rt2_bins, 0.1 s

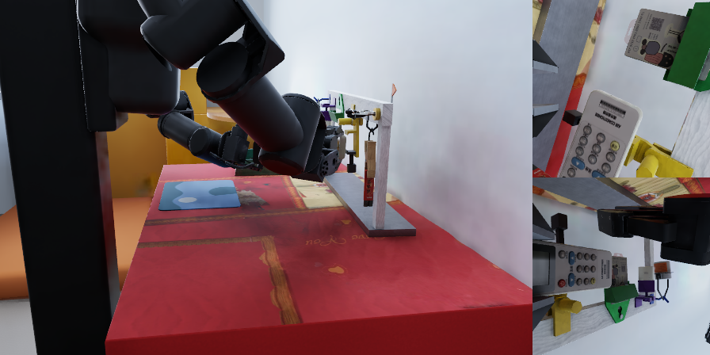R 376 -125 162, 58 81 0, 2 -2 100, 53. L 366 -27 98, 96 -14 -24, -4 -93 37, 30. Camera 73 -1070 334, 15 96 -24, 99 -15 0

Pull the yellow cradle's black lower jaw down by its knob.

0 127 128 128 129 129 128 226 131 123 129 139 120 129 173
